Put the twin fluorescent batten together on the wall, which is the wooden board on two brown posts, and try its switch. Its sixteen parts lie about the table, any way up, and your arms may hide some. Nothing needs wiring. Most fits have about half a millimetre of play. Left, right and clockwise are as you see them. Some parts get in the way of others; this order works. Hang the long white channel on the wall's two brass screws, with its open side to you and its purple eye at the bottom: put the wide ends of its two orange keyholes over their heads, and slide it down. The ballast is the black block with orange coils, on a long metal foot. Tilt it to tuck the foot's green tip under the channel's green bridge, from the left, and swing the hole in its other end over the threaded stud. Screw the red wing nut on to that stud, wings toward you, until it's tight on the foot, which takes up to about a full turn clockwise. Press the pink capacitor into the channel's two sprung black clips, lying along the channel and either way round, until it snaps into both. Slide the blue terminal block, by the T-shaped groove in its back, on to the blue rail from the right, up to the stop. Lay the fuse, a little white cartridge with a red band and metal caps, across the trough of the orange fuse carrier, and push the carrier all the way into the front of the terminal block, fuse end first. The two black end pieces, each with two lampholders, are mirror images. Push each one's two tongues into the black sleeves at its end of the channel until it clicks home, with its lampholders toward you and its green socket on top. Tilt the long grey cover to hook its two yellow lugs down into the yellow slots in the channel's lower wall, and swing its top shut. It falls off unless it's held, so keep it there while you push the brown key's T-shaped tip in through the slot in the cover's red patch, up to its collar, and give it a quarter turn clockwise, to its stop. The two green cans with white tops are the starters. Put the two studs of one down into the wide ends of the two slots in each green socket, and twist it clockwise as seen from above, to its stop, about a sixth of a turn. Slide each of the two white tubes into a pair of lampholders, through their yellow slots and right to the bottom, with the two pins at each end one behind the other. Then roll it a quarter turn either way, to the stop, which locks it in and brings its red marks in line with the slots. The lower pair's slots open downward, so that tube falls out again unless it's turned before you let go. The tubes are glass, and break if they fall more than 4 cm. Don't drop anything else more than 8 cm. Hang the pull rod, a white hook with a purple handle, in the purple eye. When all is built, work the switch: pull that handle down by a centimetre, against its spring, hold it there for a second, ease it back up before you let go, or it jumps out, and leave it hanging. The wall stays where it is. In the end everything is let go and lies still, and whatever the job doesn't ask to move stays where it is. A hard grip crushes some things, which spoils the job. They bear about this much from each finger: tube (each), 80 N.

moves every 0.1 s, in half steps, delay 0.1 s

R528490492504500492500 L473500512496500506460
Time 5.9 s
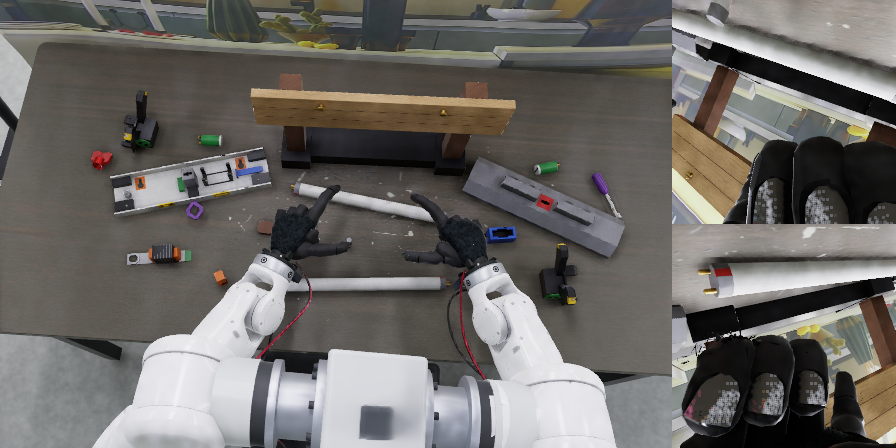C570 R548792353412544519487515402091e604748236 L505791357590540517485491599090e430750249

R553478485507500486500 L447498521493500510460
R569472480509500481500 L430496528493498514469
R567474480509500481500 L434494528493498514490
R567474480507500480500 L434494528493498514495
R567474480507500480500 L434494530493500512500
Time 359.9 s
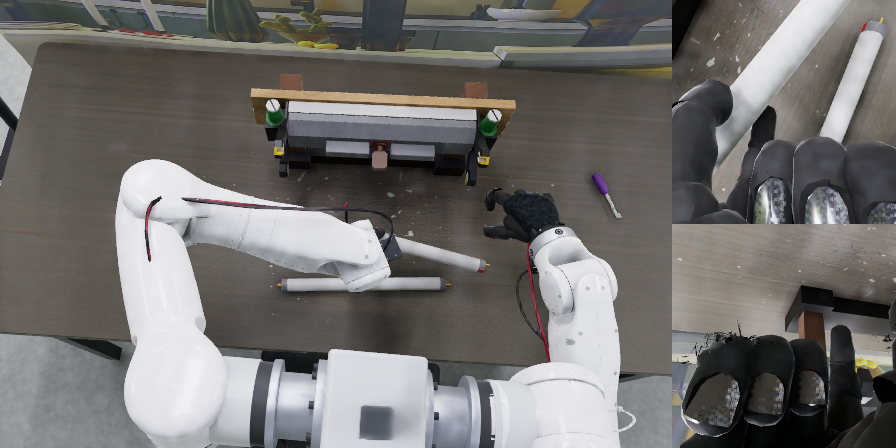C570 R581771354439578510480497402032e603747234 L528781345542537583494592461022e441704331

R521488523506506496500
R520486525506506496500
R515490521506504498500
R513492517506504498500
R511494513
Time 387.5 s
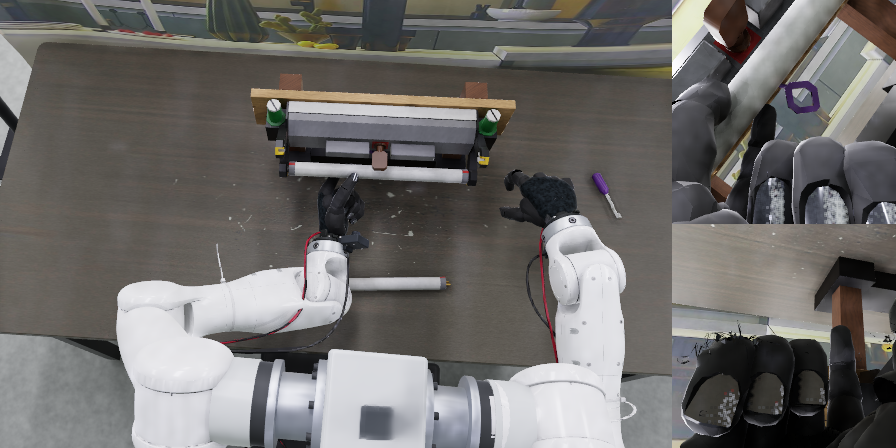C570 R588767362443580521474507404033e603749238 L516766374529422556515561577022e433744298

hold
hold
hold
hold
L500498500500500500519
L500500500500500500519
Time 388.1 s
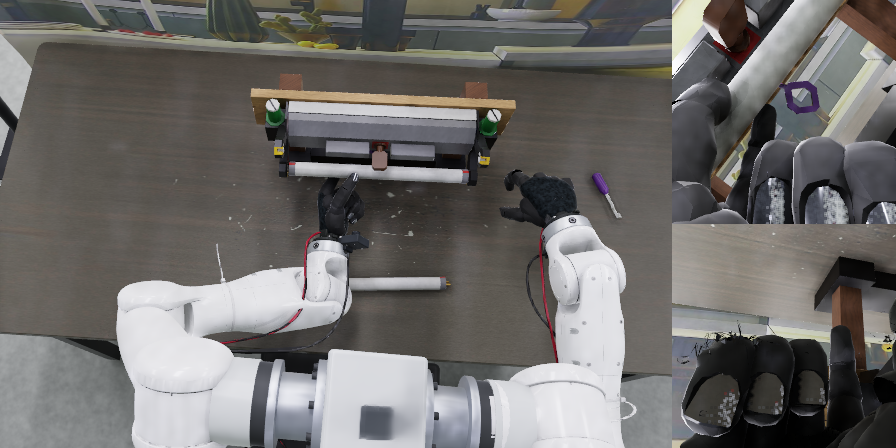C570 R588767362443580521474507404033e603749238 L516766374529422556515561578022e433744298

L500500500500500500514
hold
hold
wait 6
R475508483498496502500 L495506488490502505500
R452514469494492504500 L493512476481504509500
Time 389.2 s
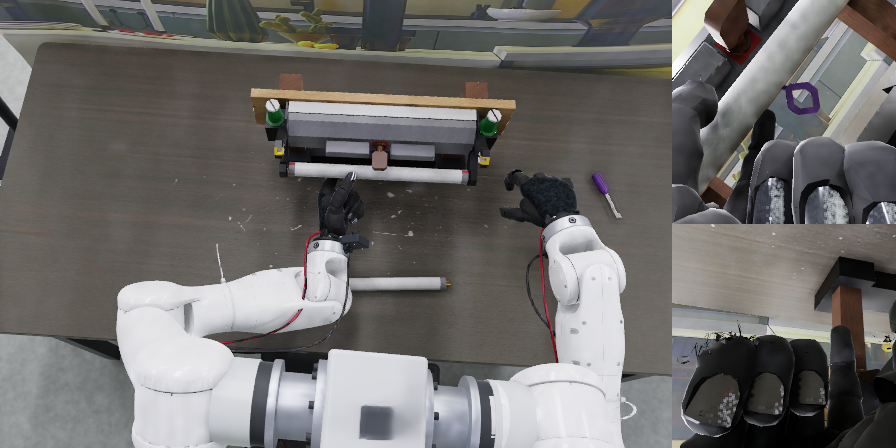C570 R587767361443580520475507403033e603748237 L516766373531424557515563576033e431744297

R440518462492490506500 L490510471479504509500
R440520464494490504500 L492510470479504509500e468498468
R438524464494490504500 L490510471479504509500e468498466
R438522466492490506500 L486510473478502507500
R438524468492490506500 L488508473480504507500
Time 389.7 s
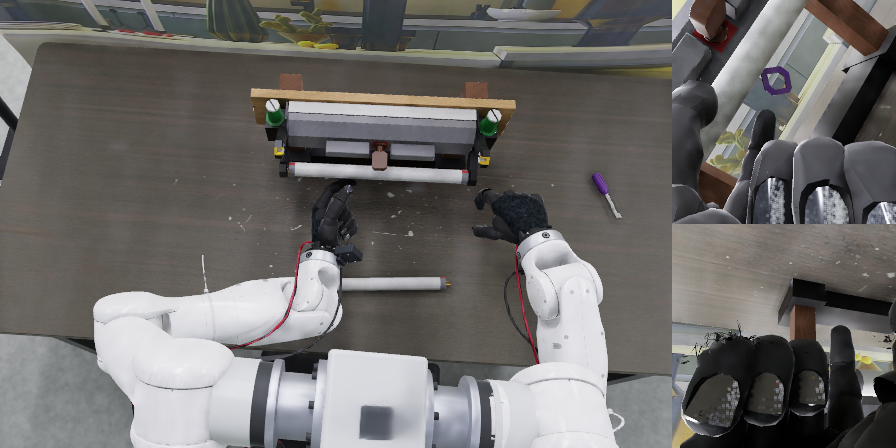C570 R574772353439578512482501402033e600748232 L514770367539438569511577563033e424742293

R438526468494490504500 L490508473479504509500
R438528468494490504500 L490510473479504509500
R438528470494490506500 L480500475487506513500
R436528470492492506500 L467494480495506516500
R438530472492492504500 L459492484497504518500
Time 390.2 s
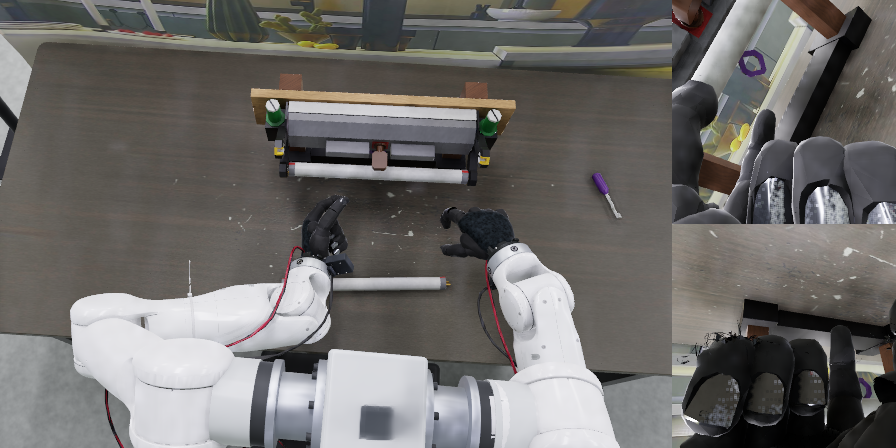C570 R557779345435576501491494401033e597748229 L509772360548456576503587549033e416736291

R438532472494490504500 L453484489503506520500
R438534472494490504500 L447478493509508519500
R438534472492490504500 L444480495511506519500
R436534474492492506500 L446482499511506521500
R437534478494492506500 L446482503511508521500
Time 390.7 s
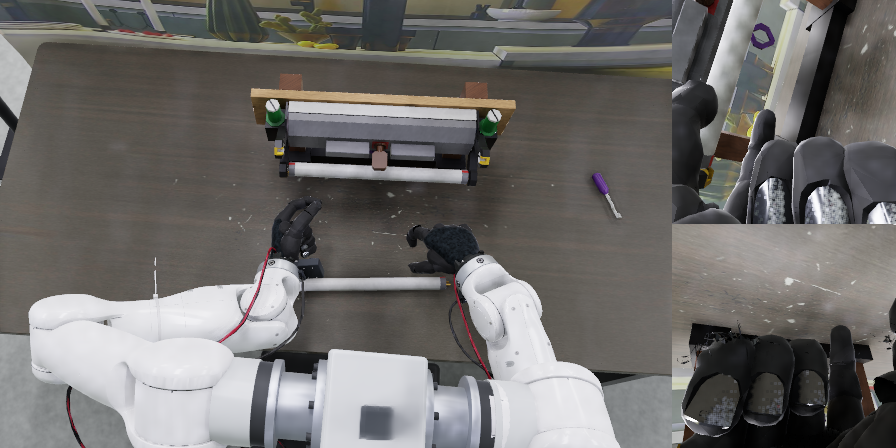C570 R544787339433574493499489401033e594749228 L497769358558461572491584553033e406727288

R439534480494492504500 L448482505511508521500
R441534480494490504500 L450486507511506521500
R439536482494490504500 L450488509513506521500
R441536482494492504500 L451490511511506521500
R463520488496496504500 L443492517514508525500
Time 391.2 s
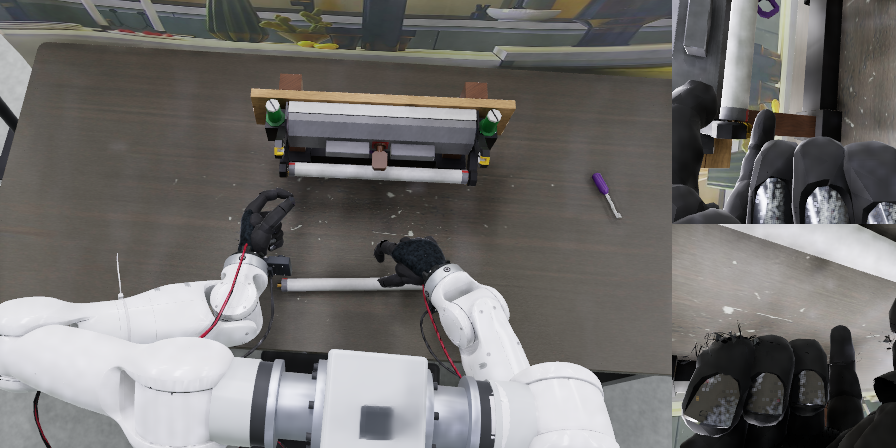C570 R529795334431571484507484402033e590751229 L484766359569466564479576562033e398716284

R488506497 L435490522516510529500
R500500502 L453494517509506519500
L455496521511504519500
L446496527516508525500
L453498521509504519500
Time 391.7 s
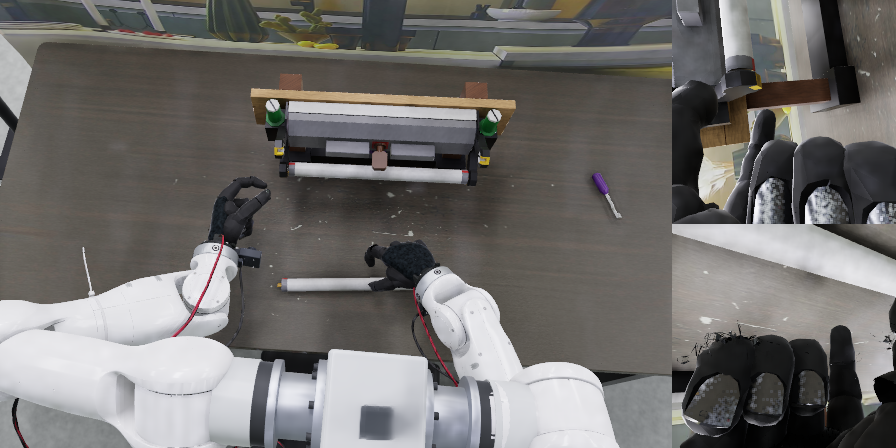C570 R526797333430569482508483402033e588751230 L471765364579475556470564571034e394708281

L461498524509504519500
L466500528511508519500
L456500533511506519500
L475498520507502512500
L481498517507502510500
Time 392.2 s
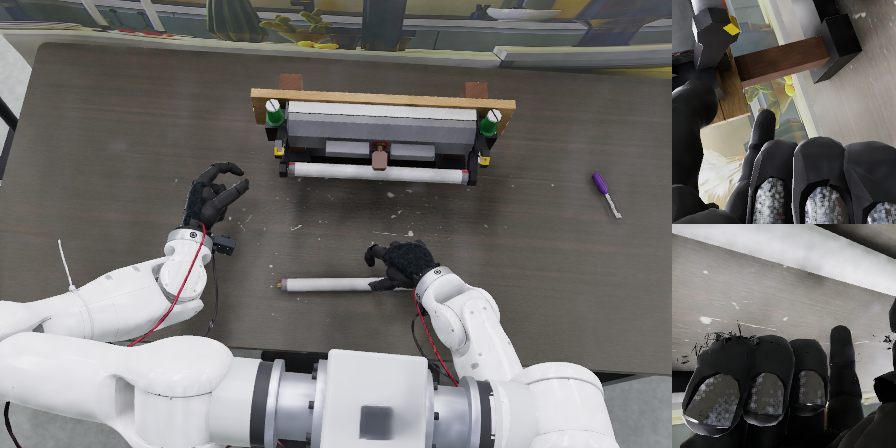C570 R526797333430569482508483402033e588751230 L462766370585484551464553577034e393704279

L483500517507504510500
L481500519507504510500
L485498515504502508500
L489498513504502508500
L491498513504502508500
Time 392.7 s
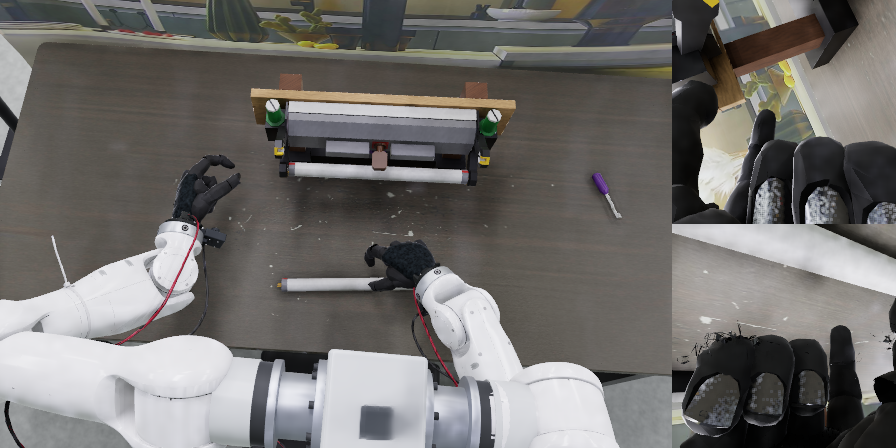C570 R526797333430569482508483402033e588751230 L457767373587489549461546580034e393704280

L489498513504502506500
L491498511504504506500
L492498508504502504500
L496496506
L502496504
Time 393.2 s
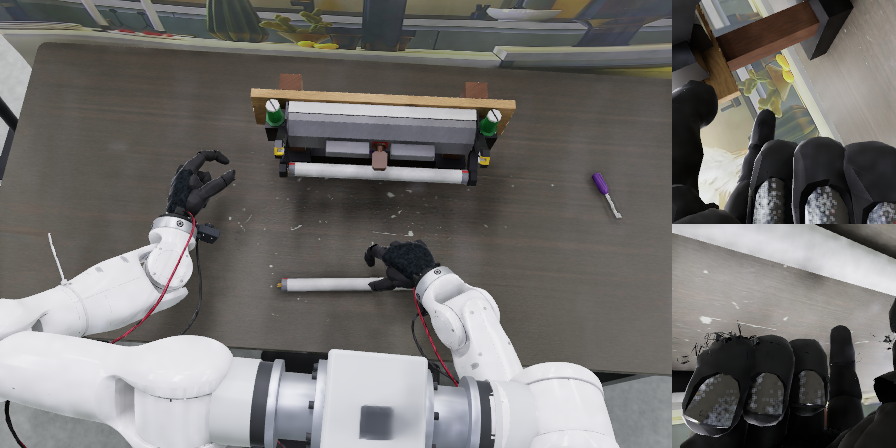C570 R526797333430569482508483402033e588751230 L455767375588492547460543581034e393703280

L502496502
L502496502
L500496502
L500496502
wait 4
R492518496
R486534493
R483538489
R492522492
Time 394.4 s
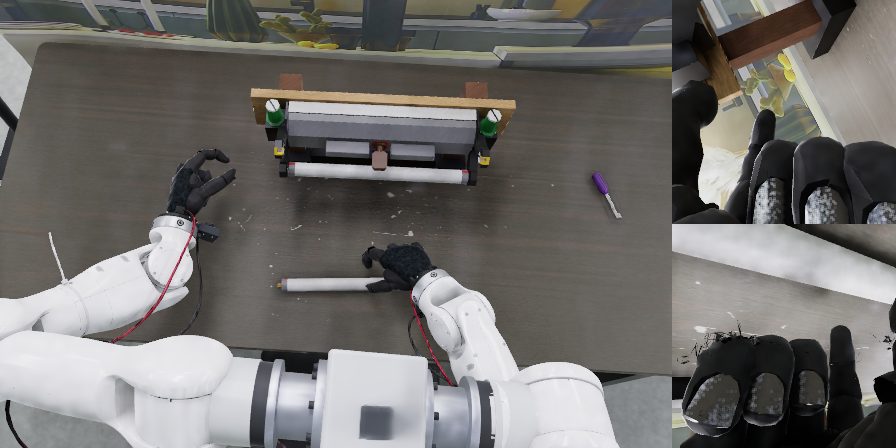C570 R525801332430569483508484402033e587752230 L455767376588491547460542581034e393704280

R494516494
R492518496
R490520495
R492516494
R494514494
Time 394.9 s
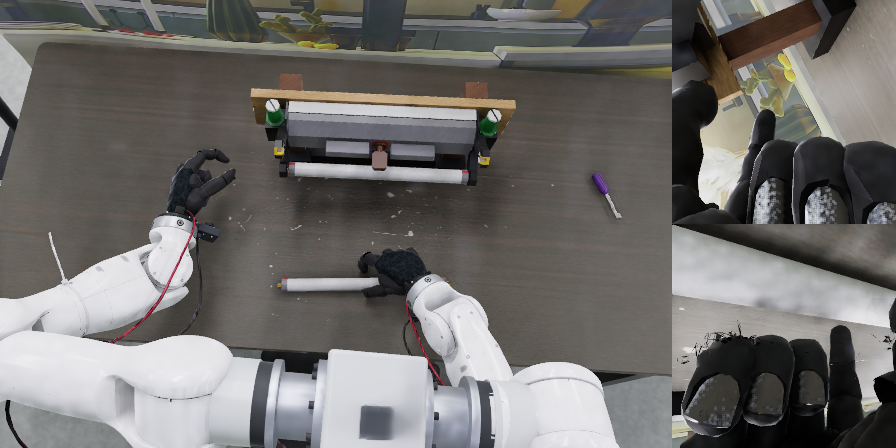C570 R523806331430569483508483402033e586752230 L455767376588491547460542581034e393704280

R494514496
R494514496
R494510496502498498500
R496506496
hold
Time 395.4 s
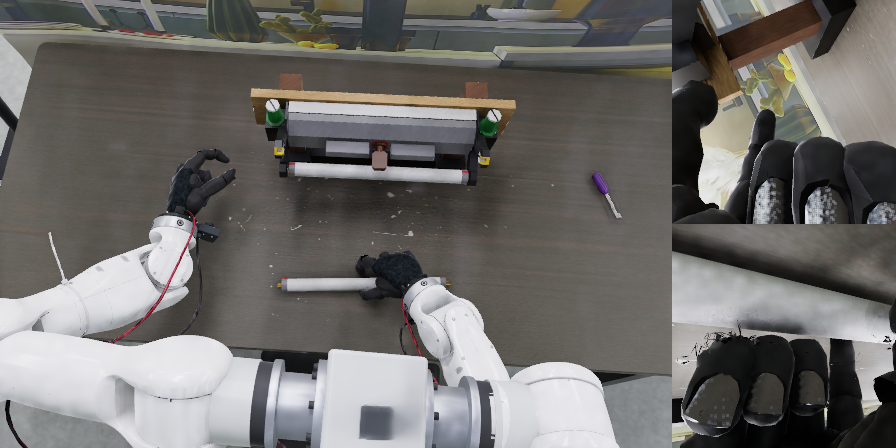C570 R522808331431570483508484402033e586752230 L455767376588491547460542581034e393704280

hold
hold
R500500500500500500466
R500500500498500500466
R500500500498500500482
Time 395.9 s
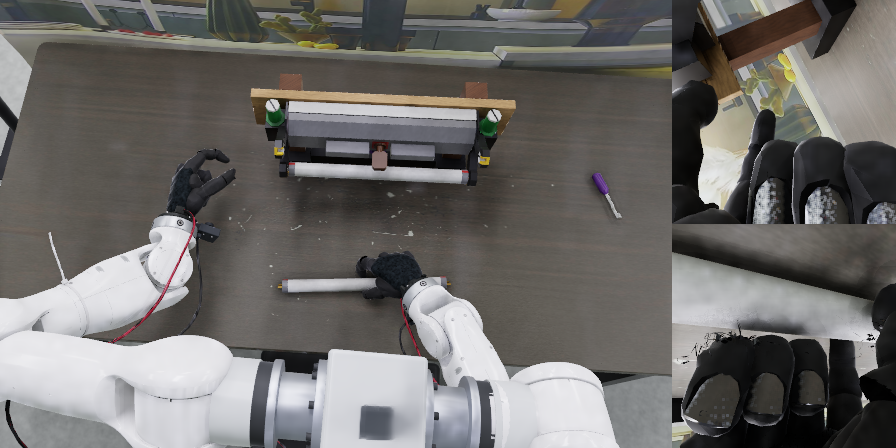C570 R522809330431570483508484402021e586752230 L455767376588491547460542581034e393704280

R500500498500500500482
R500500498500500500482
R500482500
R500466500
R500454502
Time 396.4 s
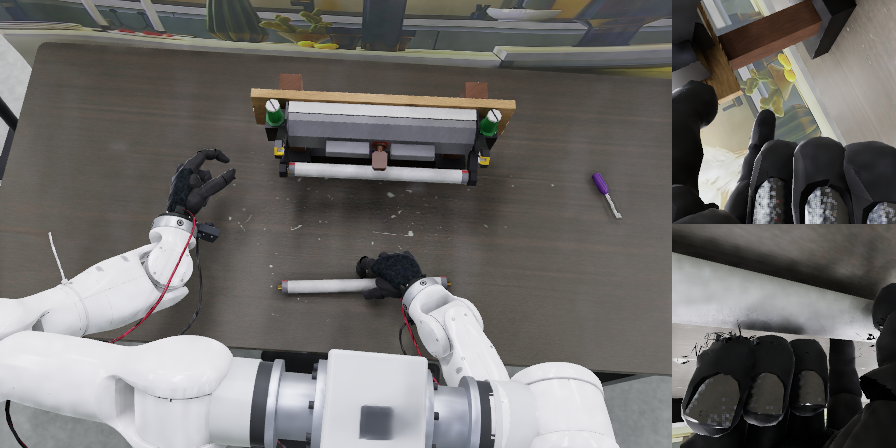C570 R522807330431570482509483402021e586752230 L455767376588491547460542581034e393704280

R500452502
R500470502
R500486502
hold
hold
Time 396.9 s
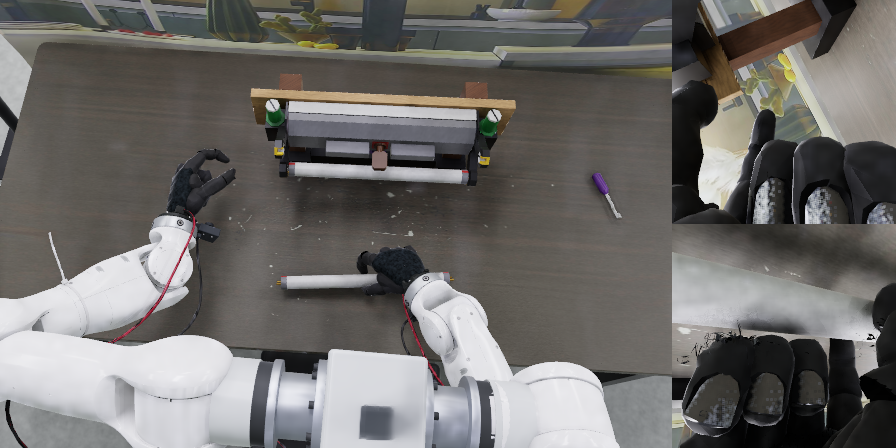C570 R522800330431570482509484402021e586752229 L455767376588491547460542581034e393704280

hold
R501458516502500500490
R502418530506502500490
R503392546512502501490
R501392544510502503490
R503392546510502501490
R503392546510502501490
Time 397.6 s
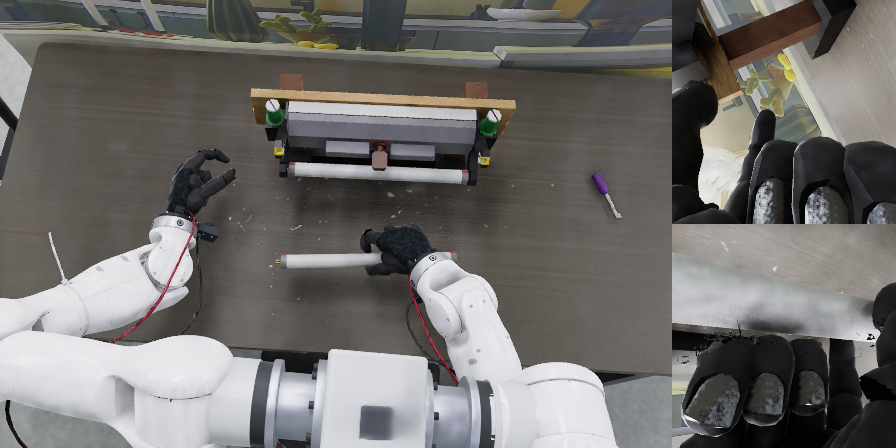C570 R522781337431571485508487401021e586753234 L455767376588491547460542582034e393704280

R503392548512502501490
R503394550514502501490
R503396552514502501490
R503398554514502501490
R505396558516502501490
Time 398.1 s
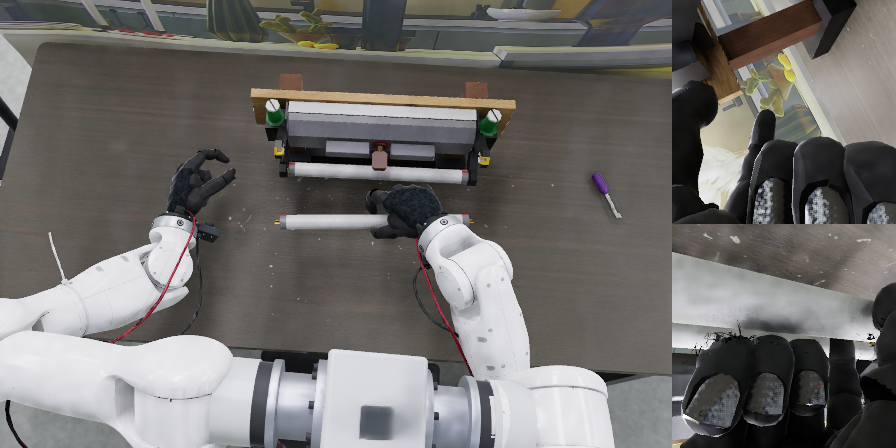C570 R523756348431572492506495400021e583757248 L455767376588491547460542582034e393704280

R505398558516504501490
R508412570520504503490
R511426581524504503490
R509462554516504499490
R503484520506502500490
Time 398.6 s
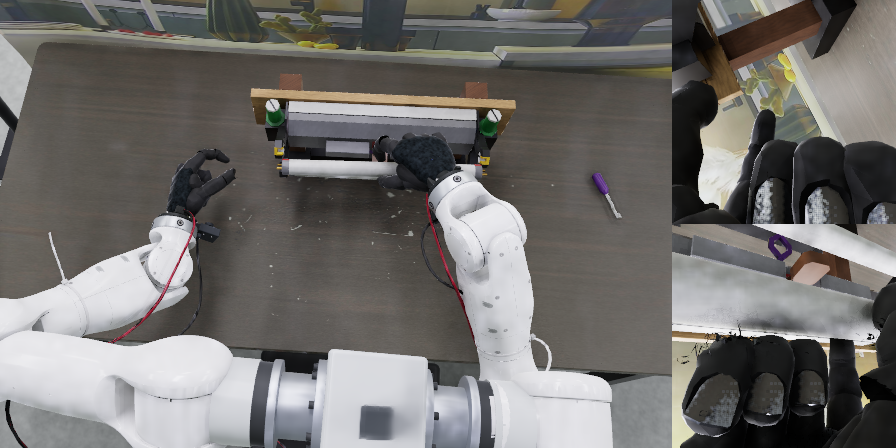C570 R526736364430571505503510401021e580758266 L455767376588491547460542582034e393704280

hold
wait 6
R500504504
R500508508
R500508508
R501508510
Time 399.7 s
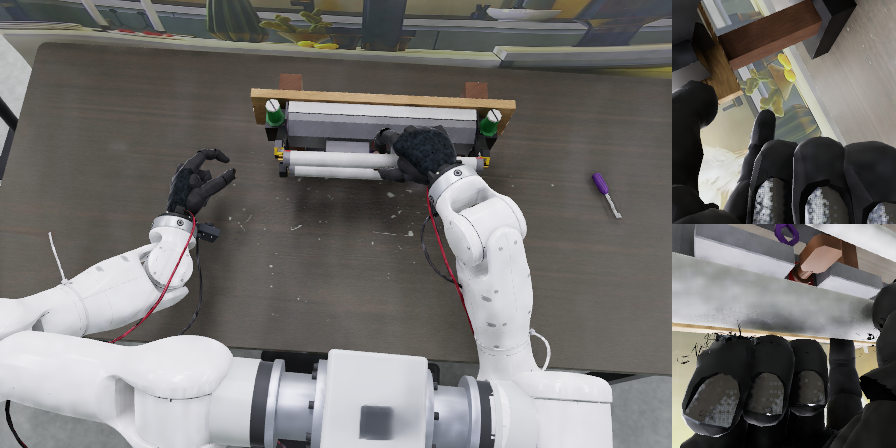C570 R526736366430571506503512401021e580758268 L455767376588491547460542582034e393704280

R501508510500502500490
R500508508
R498504504
hold
hold
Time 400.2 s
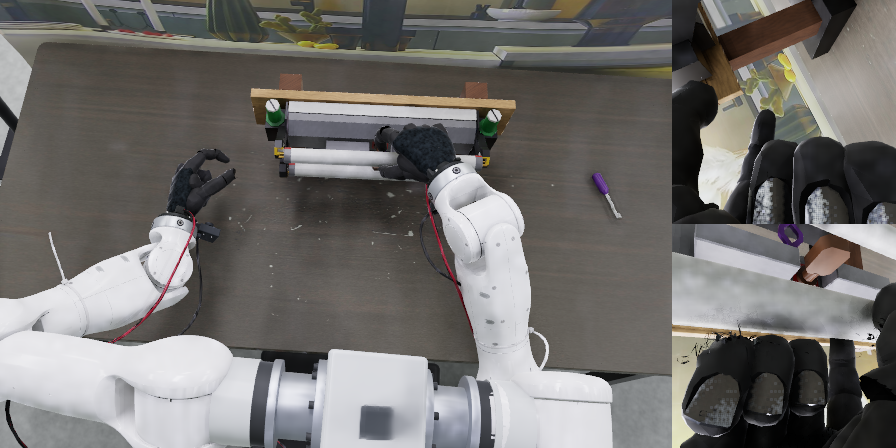C570 R526738368430571507502512401021e579758269 L455767376588491547460542582034e393704280

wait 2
R500502504498500500490
R500506506494500500490
R500506506494502500490
R500506508494502500490
R500506508
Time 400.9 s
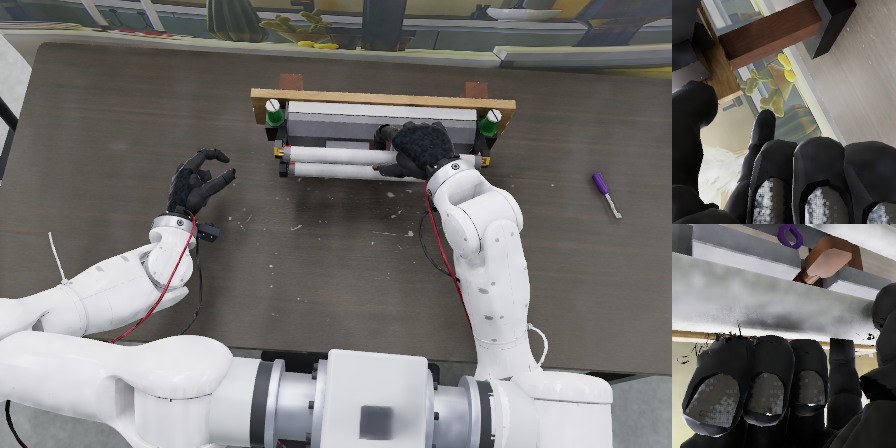C570 R526738369430571505501509400021e579757270 L455767376588491547460542582034e393704280

R500508508
R500508506
R500508506
R500506506
R502506506
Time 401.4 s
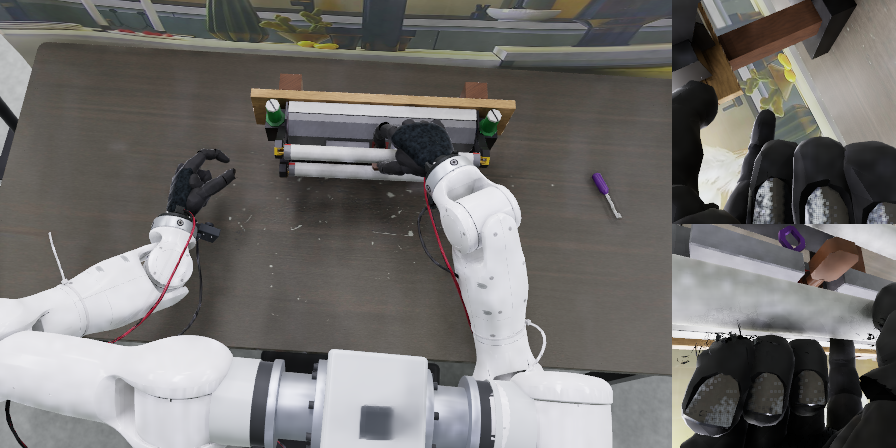C570 R525740371430571504501507400021e579757271 L455767376588491547460542582034e393704280

R502508506
R500508508
R500508508
R500508506
R500508506
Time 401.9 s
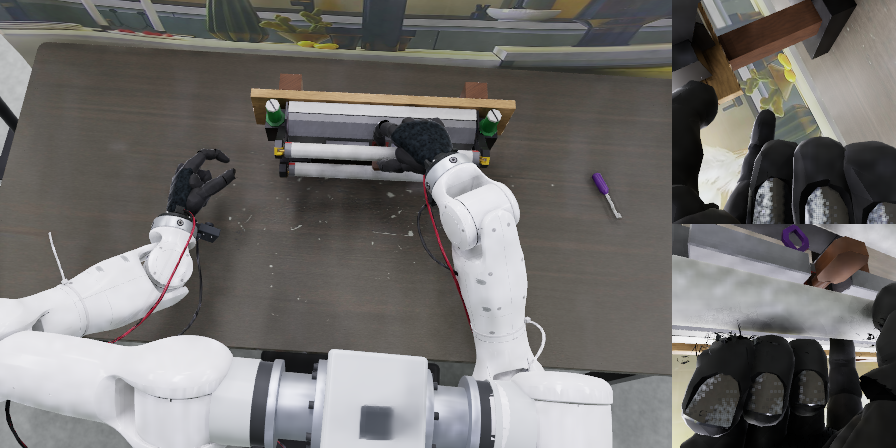C570 R526742373430571505501507400021e579757272 L455767376588491547460542582034e393704280

R500508506
R502508506
R502508506
R502506504
R500500500
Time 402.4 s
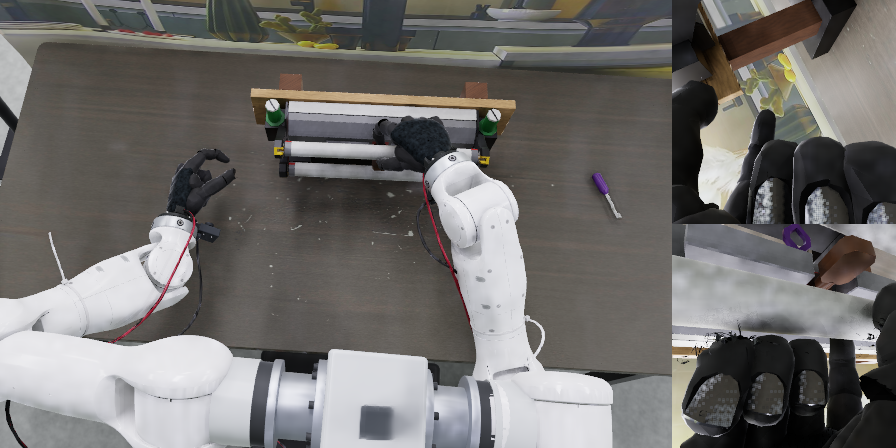C570 R525743374429571504501508400021e579757272 L455767376588491547460542582034e393704280

hold
hold
hold
hold
R502502502494500500490
R504504504488500499490
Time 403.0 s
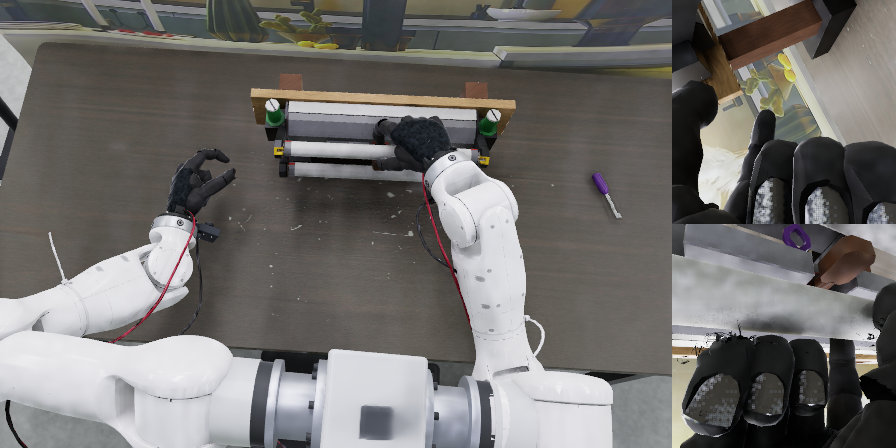C570 R525743374430571504501507400021e579757272 L455767376588491547460542582034e393704280

R504504504496500500490
R504504504508500500490
R504506502514500499490
R504506502514500497490
R504506500512502497490
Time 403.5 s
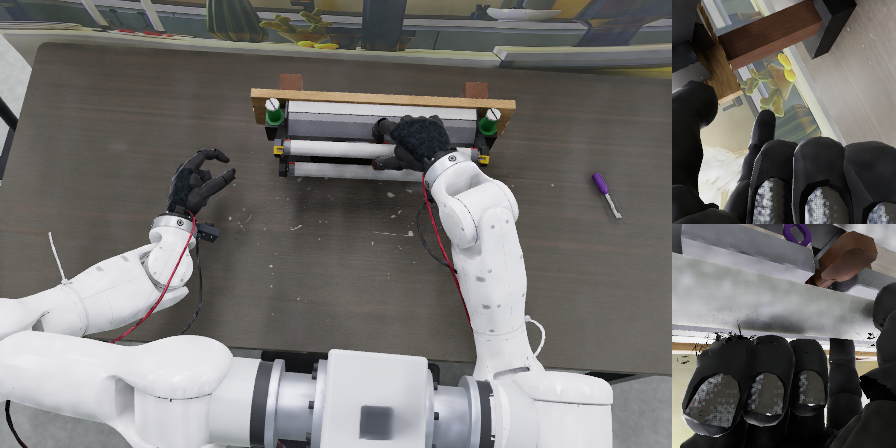C570 R525742374430571506502511401021e579757271 L455767376588491547460542582034e393704280

R504508500512502499490
R504508500518500499490
R506506500524500499490
R506508498528502498490
R506508498532502498490
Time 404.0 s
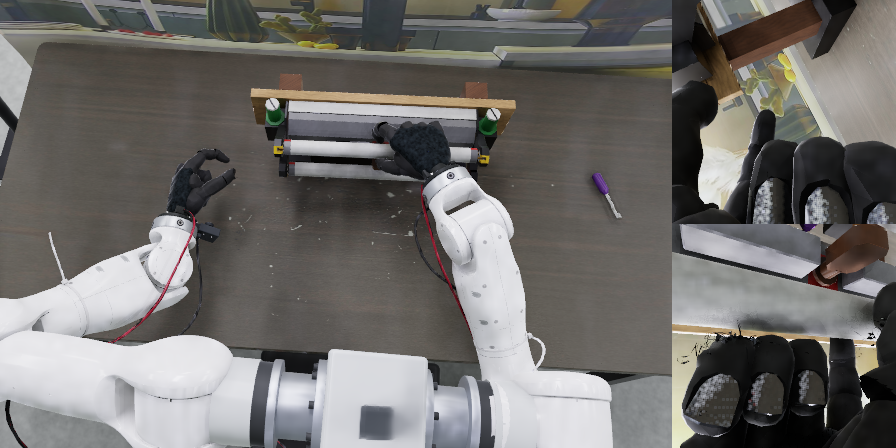C570 R525742374430569519502529404021e582758263 L455767376588491547460542582034e393704280

R504506498532500498490
R504506498530500498490
R504508498516500499490
R502508500
R502506502
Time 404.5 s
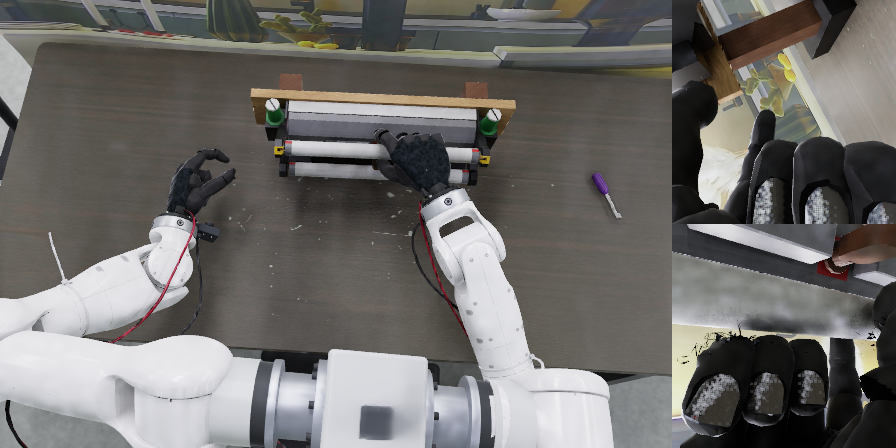C570 R526742374430563535502551414021e585757254 L455767376588491547460542582034e393704280

R502506500
R502506500
R502506500
R502504500
R502504502
R502504500512502497490
R502504500524502499490
R502504498528500498490
R500504498530500498490
R500504498532500498490
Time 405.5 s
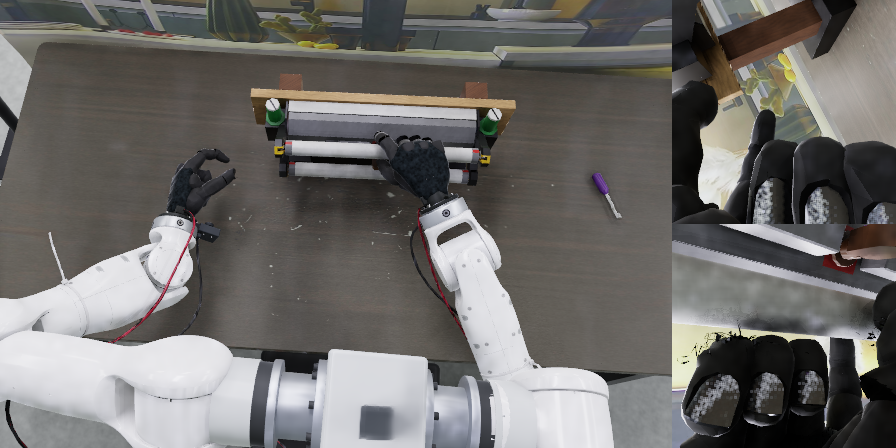C570 R526742374431557546503565424021e587757252 L455767376588491547460542582034e393704280

R500504498532500500490
R500504498532500500490
R498504498532500498490
R498504498532500498490
R498504500532500498490
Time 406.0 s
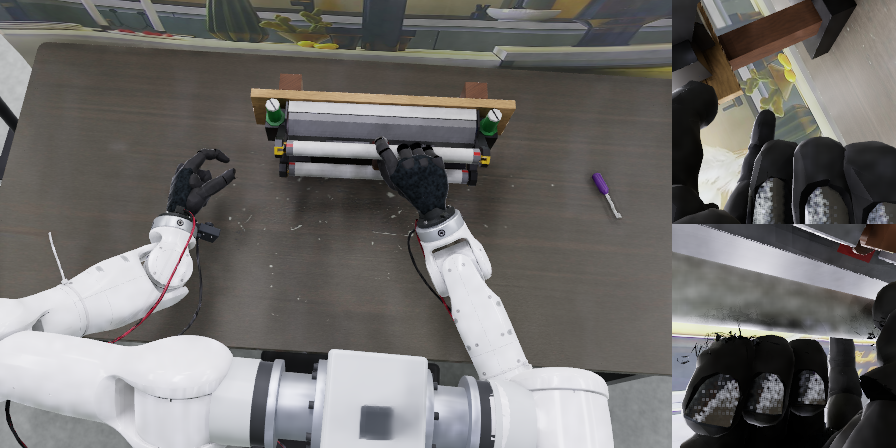C570 R526742373432539562503586449021e587757252 L455767376588491547460542582034e393704280

R498502500534500498490
R496502502534500500490
R496502502528498500490
R496502502522498499490
R498502502512500499490
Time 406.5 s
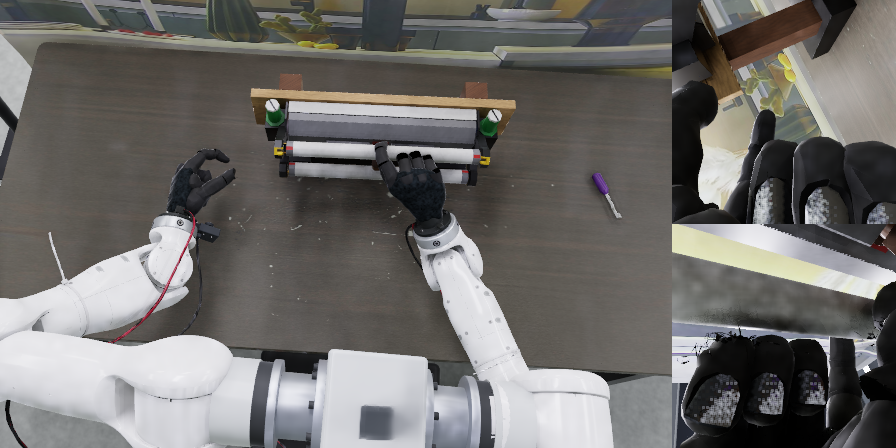C570 R526742373432523570504596473021e586757256 L455767376588491547460542582034e393704280

hold
hold
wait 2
R498500502500500500522
R498500502500500500522
R498500502498500500515
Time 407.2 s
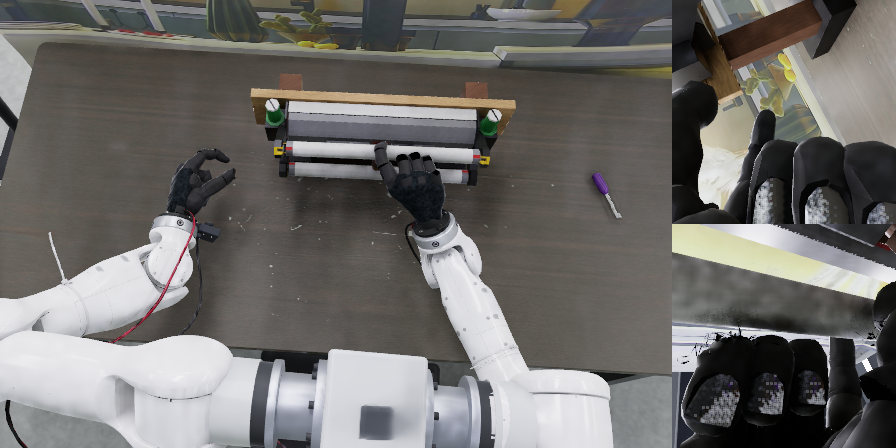C570 R526743373432520571504597476028e585758258 L455767376588491547460542582034e393704280

R498496498
R498496498
hold
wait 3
R498498500486500501500
R500500500472500502500
